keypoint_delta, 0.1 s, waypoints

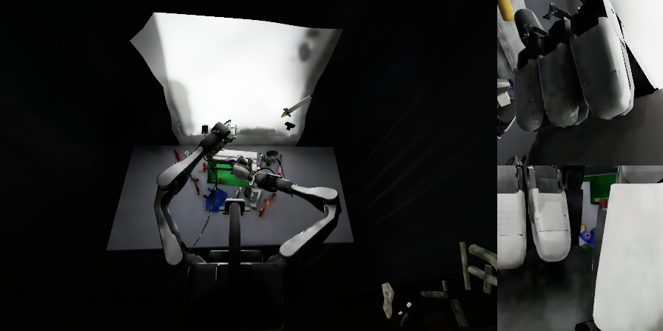R 13 1152 709, 4 71 70, 100 1 -6, 22, tips 40 97 68, 43 49 73, 26 76 4, 40 74 -8, 53 73 -26. L -129 1066 729, -16 90 -41, 39 44 81, 88, tips 31 -132 73, 32 -18 78, 20 -73 12, 33 -72 -2, 47 -71 -16. Camera 1301, 2 86 51, 100 -2 0

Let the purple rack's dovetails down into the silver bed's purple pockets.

R498505501524502498480501500m500500500 L499500500504502505501498495t500501500i500500500
